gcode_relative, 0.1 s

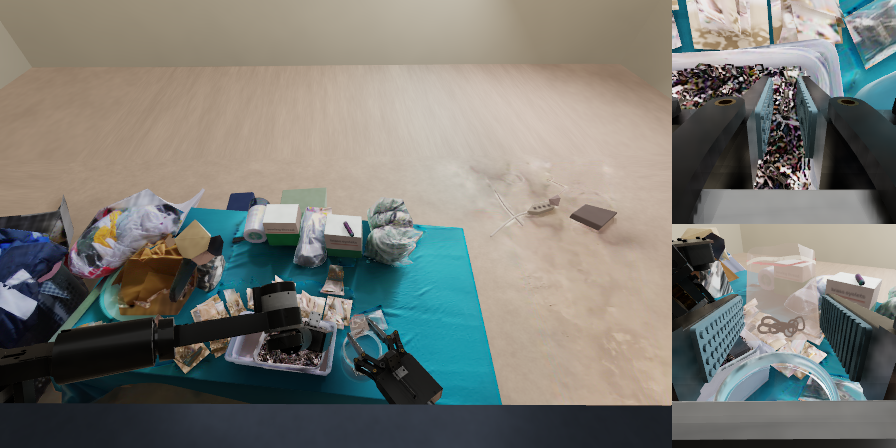R 420 -66 173, 82 54 -21, 55 -83 0, 52. L 454 40 83, 42 -11 -90, -26 -97 0, 16. Base. Camera 109 -2 908, 66 0 -75, 0 -100 1

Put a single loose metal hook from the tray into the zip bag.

T1 G91 G1 X0.0 Y0.0 Z0.0 A0.0 B0.0 C0.0 S47.8
T2 G91 G1 X0.2 Y-0.4 Z-1.6 A0.0 B0.0 C0.1 S17.6
